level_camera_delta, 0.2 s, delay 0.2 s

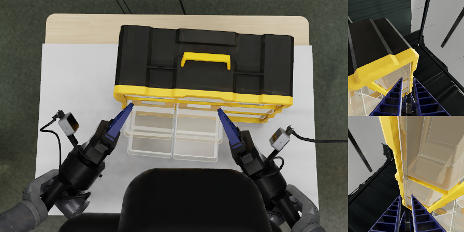R 107 959 156, -47 -43 77, 3 87 50, 21. L -102 961 169, 57 -42 71, -3 -87 -49, 22. Camera 1233, 0 99 16, 100 0 0

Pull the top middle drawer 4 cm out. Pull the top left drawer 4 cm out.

R500490515500500500501 L502490516500500500501
